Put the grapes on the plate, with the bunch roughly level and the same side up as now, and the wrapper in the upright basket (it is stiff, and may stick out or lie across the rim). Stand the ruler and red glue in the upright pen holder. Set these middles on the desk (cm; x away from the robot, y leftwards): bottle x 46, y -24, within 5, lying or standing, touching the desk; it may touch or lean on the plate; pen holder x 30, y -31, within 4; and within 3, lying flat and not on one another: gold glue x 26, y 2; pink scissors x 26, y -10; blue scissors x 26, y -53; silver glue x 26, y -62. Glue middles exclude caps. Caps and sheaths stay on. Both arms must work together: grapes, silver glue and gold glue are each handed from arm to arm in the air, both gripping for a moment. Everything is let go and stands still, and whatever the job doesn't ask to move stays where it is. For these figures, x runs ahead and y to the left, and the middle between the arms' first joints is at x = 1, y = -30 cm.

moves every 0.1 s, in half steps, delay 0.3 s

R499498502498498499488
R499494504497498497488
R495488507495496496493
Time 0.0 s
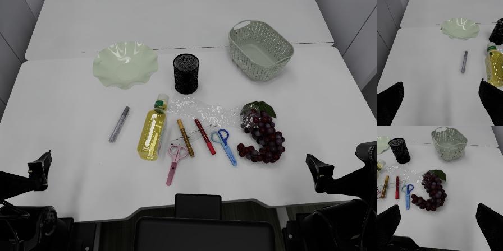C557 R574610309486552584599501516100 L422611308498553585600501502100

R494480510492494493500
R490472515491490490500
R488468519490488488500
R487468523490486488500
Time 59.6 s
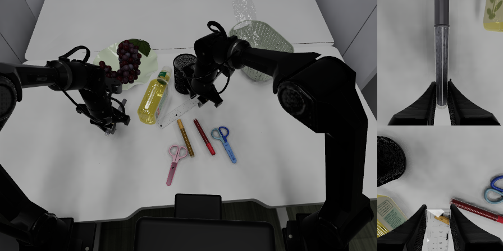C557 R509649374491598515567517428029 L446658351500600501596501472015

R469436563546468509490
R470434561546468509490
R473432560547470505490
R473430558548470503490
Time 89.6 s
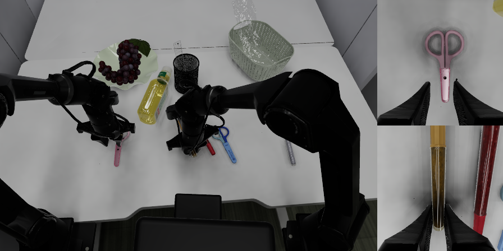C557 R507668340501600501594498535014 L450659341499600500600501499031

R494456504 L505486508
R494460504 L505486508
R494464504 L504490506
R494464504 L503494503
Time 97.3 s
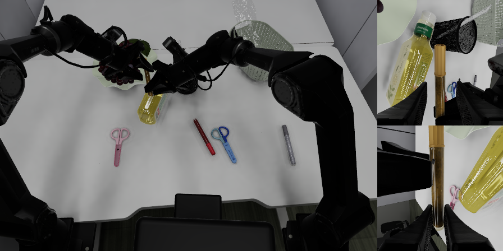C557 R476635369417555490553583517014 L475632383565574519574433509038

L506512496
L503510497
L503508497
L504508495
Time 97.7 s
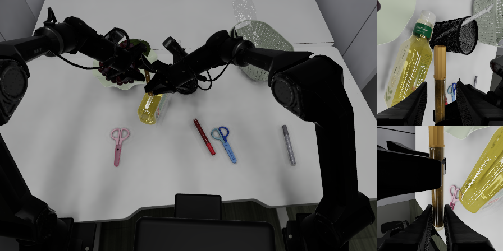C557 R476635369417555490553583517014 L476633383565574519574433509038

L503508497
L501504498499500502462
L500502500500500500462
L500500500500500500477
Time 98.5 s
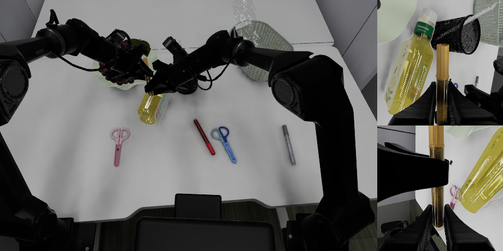C557 R476635369417555489553583517014 L476635383564574519574433509014

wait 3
R500500500500500500522
R500498500500500500522
R500498500500500500517
L499496504
L497496503
L499496504
L499496504
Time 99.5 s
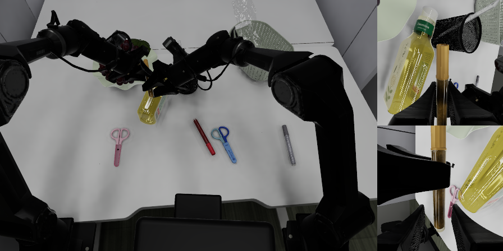C557 R476635369417555489553583517035 L476635382564574518574434509014

L499496504
L499496504
R513494501 L499498504
R525486503 L499498504
R542482501500500496500 L493502502499498502490
R559484497499498491500 L488506498499498504490
R556506483498494482523 L468520488498498512490
R545526472497492475523 L450534479497500520490
R534542468496492471512 L435546469494500526490
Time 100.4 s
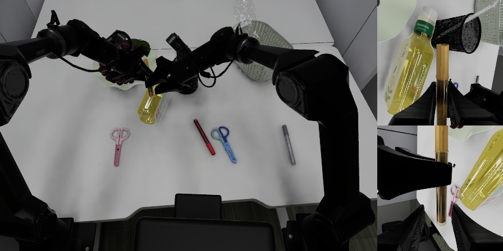C557 R479632370417555490553583517035 L476635382564574518574434509014

R526548465497492469500 L426552463494500528490
R520540471497492475500 L441542469496500522490
R518538470499492476500 L440540466495500524490
R520540471499492474500 L434540464494500526490
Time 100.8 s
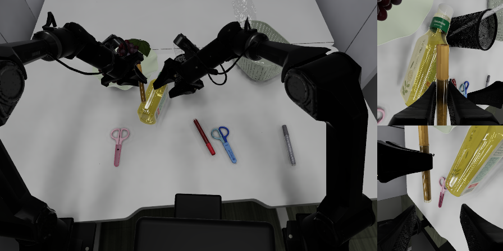C557 R487634368424564487562577518057 L470639379557580517580441510014

R518534475500494478500 L444534468496500522490
R520534476500494477500 L439536464494500521490
R522536476501494475500 L434538460495502524490
R520530482502496479500 L445532466495502519490
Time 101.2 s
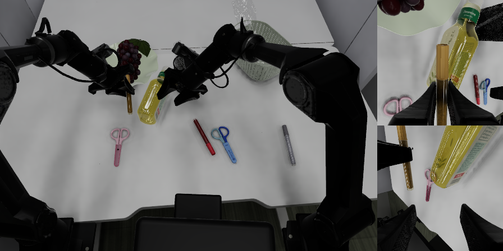C557 R489639364433573484570568520057 L460645374547587515587452510014

R522532483502494477500 L441532463496502522490
R526534482504494474500 L435532456495504524490
R523528485504496478500 L448526463495502519490
R525528486505496476500 L443528459494504521490
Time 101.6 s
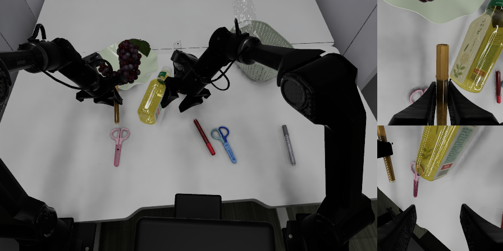C557 R492644361443580482576560523057 L451649369538592512592461510014

R527530487506496474500 L439530453493504523490
R521524491505496481500 L450524462495504519490
R524524492506496479500 L445524458495504519490
R529526492509496476500 L439526451494506521490
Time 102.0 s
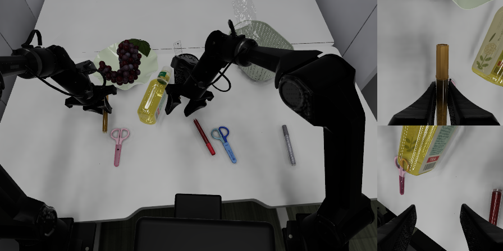C557 R496647359453586482582550526057 L443653363528596509595471509014

R524522492508498479500 L451520460495504518490
R526522495509496478500 L449522455495506519490
R529522498511496476500 L443522448494506521490
R533522502513496473500 L439526442493508523490
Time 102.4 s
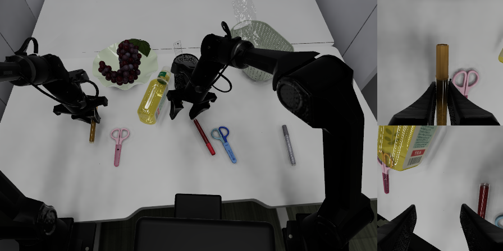C557 R499650358464592483587540530057 L434656357518598506598482506014

R533522502514496473500 L440524445493508523490
R526518504512496481500 L456520458495508518490
R526514504512496481500 L469524469496506511490
R526512506512496481500 L477528476497504507490
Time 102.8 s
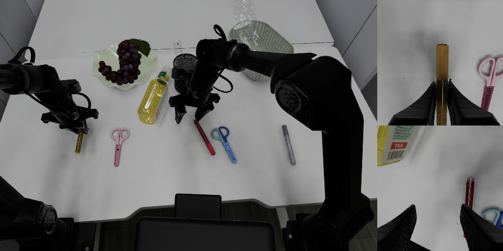C557 R503653357476596486590528533057 L426659350508600503600492503014

R521512506512498481500 L482528480497504507490
R519510505513498483500 L487530482496504505490
R518508505512498485500 L491532484
R517508506511498487500 L495530485
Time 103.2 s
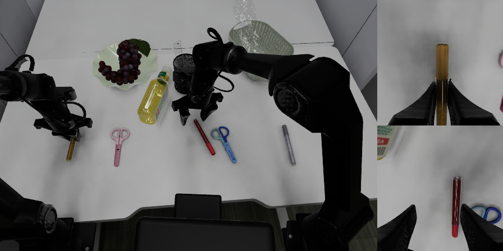C557 R507655358486599491592517537057 L421661346502600502600498500014

R515506506511496489500 L497530486
R513506505508498490500 L496526488
R512506507508498490500 L497524486
R514504508511498489500 L497524486
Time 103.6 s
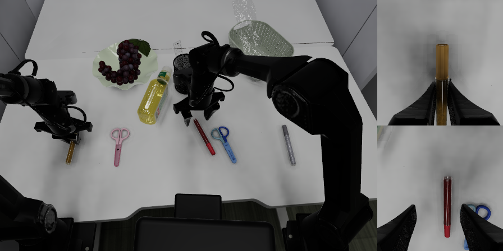C557 R510655359493600495592508538057 L420665345501600502600499499014

R510504506510496491500 L497520486
R507504503507498494500 L497516486
R504504501506498496500 L497514486495502502519
R504504501 L497512486495502502519
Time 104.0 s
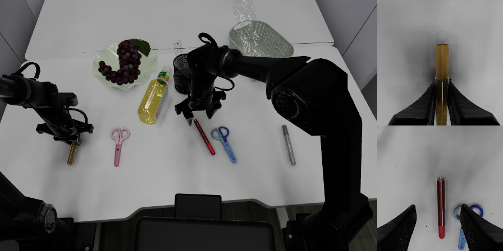C557 R512656360498600499592502539057 L420667346501600502600499499014

R502504501 L497512486496500500514
L498508489
L498506493
L500504496
